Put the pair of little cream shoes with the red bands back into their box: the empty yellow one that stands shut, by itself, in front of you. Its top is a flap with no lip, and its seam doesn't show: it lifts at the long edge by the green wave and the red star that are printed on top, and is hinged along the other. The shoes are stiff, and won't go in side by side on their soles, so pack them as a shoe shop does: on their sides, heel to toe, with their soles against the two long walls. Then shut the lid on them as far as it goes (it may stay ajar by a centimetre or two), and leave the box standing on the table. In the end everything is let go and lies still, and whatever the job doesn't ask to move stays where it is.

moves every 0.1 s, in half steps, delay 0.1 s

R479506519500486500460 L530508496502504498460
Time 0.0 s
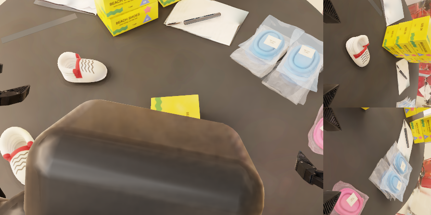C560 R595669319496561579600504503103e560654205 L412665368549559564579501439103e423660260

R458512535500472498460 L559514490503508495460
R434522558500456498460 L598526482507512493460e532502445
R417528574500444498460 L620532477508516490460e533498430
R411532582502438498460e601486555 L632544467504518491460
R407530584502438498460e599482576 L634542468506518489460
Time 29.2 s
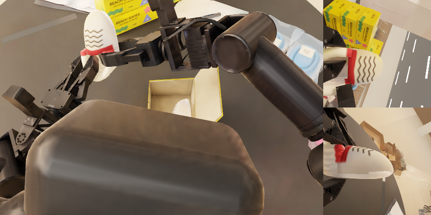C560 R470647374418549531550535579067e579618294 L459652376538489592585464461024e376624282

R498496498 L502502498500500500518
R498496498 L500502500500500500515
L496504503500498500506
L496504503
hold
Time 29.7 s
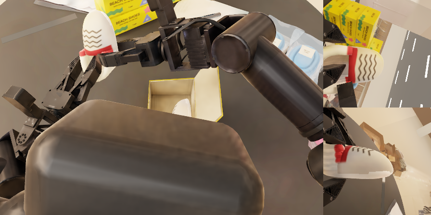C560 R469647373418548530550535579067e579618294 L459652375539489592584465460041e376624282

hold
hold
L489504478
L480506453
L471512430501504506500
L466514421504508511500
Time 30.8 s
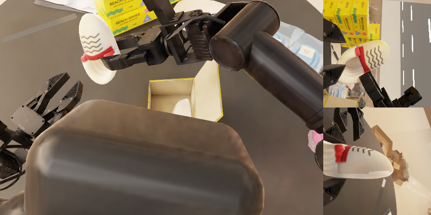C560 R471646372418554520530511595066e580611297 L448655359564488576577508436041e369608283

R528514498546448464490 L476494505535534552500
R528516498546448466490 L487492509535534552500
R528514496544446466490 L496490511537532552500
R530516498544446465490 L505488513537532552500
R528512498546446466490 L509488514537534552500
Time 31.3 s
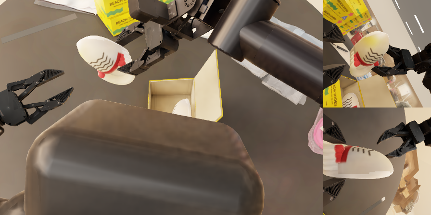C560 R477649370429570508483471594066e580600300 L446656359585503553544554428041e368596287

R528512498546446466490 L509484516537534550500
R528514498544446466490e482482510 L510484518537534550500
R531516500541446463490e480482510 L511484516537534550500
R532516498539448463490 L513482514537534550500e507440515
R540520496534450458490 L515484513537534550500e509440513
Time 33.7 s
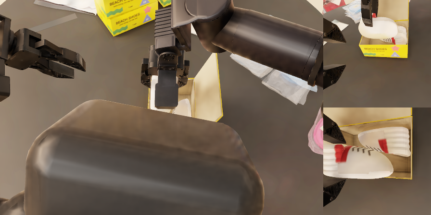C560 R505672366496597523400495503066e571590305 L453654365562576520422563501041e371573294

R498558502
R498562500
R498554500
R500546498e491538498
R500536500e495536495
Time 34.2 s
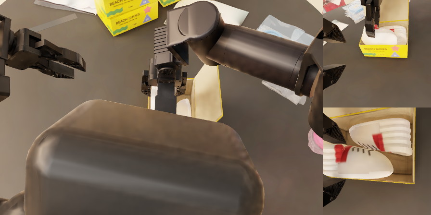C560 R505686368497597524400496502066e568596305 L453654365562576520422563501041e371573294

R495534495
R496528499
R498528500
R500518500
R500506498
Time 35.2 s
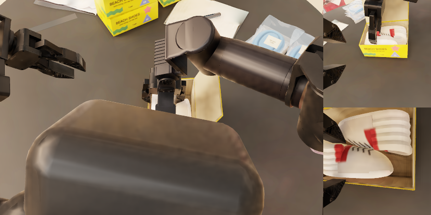C560 R504693367496597523400495502074e567601305 L453654365562576520422563501041e371573294

hold
hold
hold
R500478500
R500458500
R499426504
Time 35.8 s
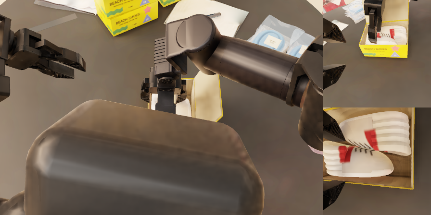C560 R505691367496597523400495502074e567600305 L453654365562576520422563501041e371573294

R499404504
R499410506
R501428506e512482498
R500464502e506498499
R496488501
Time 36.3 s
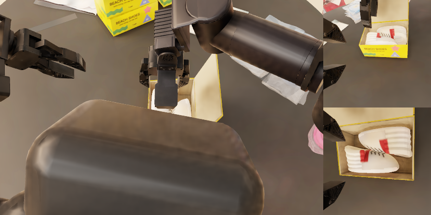C560 R505671368496597524400496502074e570593305 L453654365562576520422563501041e371573294

R499502496
hold
hold
R504478499499500504511 L500500500500500500495
R508452498500500508511 L500500500500500500495
R517414505502500512509
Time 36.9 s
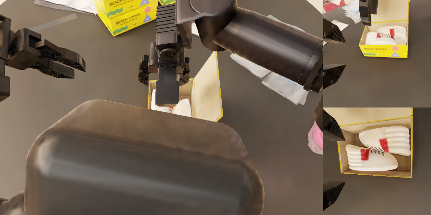C560 R505667367493597522400492502081e574592304 L453654365562576520422563501038e371573294

R521390504501500514500
R547390499504508518500 L524496499501500504500
R568400492506514521500e594488450 L550490496499502506500
R600442478508522521500e616514427 L587484488498502511500
R610476467508526521500 L607488484497502515500
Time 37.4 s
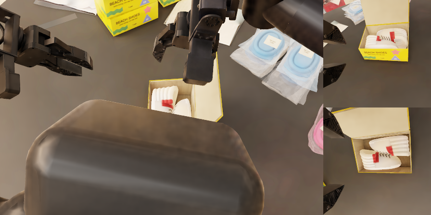C560 R518644364480594527403476510085e591587294 L462651366559578522420560500037e375569299

R618504459506528517500 L621490475497506517500
R616506460506528517500 L622492477498504519500
R618508459504530518500 L624490477498504519500e601438573
R621508461504530518500e569524378 L626488476498506519500e610448569
R621510461506530517500e556518374 L628486478497506517500
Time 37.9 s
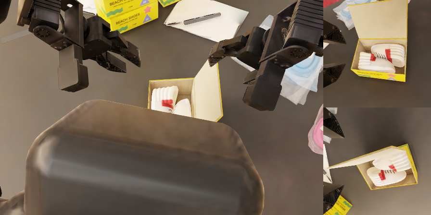C560 R545645356473589536413462530085e613591270 L490646363549585520413550500037e393553313

R620512459506530517500 L629484482498504519500
R616510460505528515500 L628482486500504518500
R611508463505528515500 L630482488501504516500e630484539
R582508471502520512500 L626484488501504516500e627498531
R559508478500514508500 L627486484499504515500
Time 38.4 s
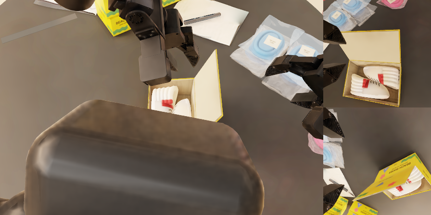C560 R574646346471582549430447548085e623591241 L524641359535592518406535501037e426545325

R529504490501508504500 L606520489500502510500
R514504497 L582554493
L538572494e541554530
L511566496e510556529
L491562496
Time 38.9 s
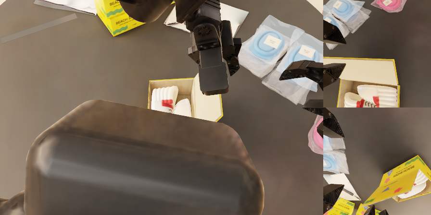C560 R577647345471582550433446550085e623590236 L540649358531593519405531502037e444550329

L485558495
L455536499
L431516502e436512507
L416504507500498498500e411508502
L413504505499498494500
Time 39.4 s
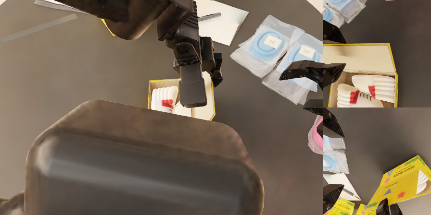C560 R577647345471582550433446550085e623590236 L528658358531593518405532502037e433557332

L413516504498498480500
L417524505499498464500
L425534503497496456500
L439534500496496452500
L449540498494496452500
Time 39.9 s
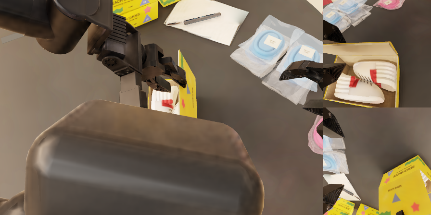C560 R577647345471582550433446550085e623590236 L512663359560578517420560504037e406566327

L451548498494496452500
L455552501495496456500e439580472
L458556503494496460500
L465556501495498464500
L469560500496498468500
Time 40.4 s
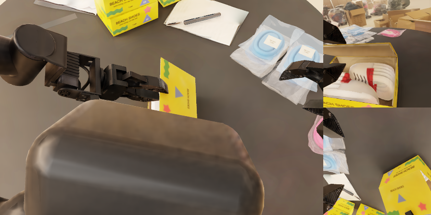C560 R577647345471582550433446550085e623590236 L504671359586548516451587503037e391583322

L465554497496498478500
L460548496497498486500
L455530499499498494500
L447522501
L450510506
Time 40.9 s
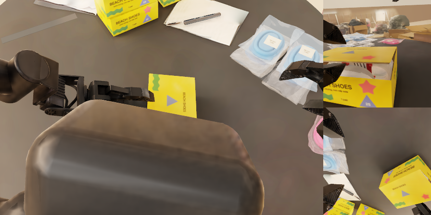C560 R577647345471582550433446550085e623590236 L495680357592537516463593501037e390590321

L455506509
L473502508
L489502506
L499498504
L499500504
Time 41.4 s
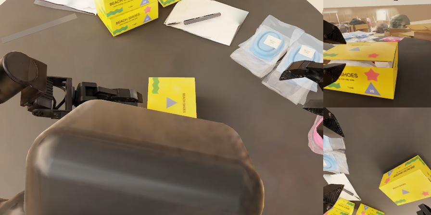C560 R577647345471582550433446550085e623590236 L489681358591537516462593501037e386590317

L499500504
L499500504
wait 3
L480486502500500500540
L460474502500500500540
L434458505500498500534
L420446506500498500516
L433450512502498498506
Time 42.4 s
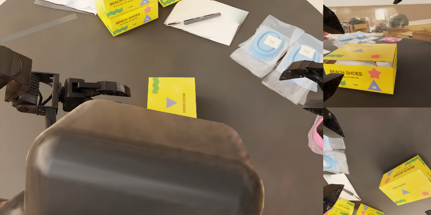C560 R577647345471582550433446550085e623590236 L478675357591538514462592500078e381588312

L450460516
L475480507
L491492506
hold
hold
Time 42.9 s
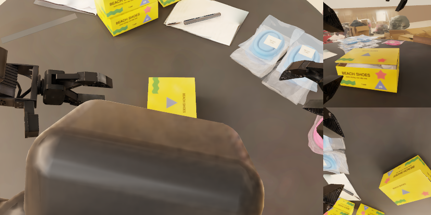C560 R577647345471582550433446550085e623590236 L472670359592537516463593501079e376587305

hold
hold
hold
hold
hold
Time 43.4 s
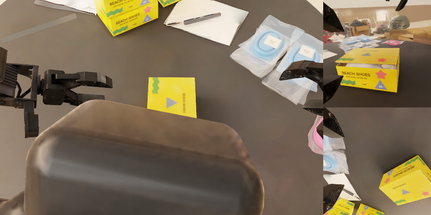C560 R577647345471582550433446550085e623590236 L472670359592537516463593501079e376587305

hold
hold
hold
hold
hold
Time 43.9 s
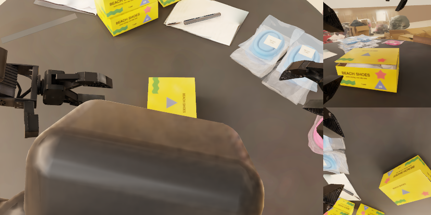C560 R577647345471582550433446550085e623590236 L472670359592537516463593501079e376587305

done
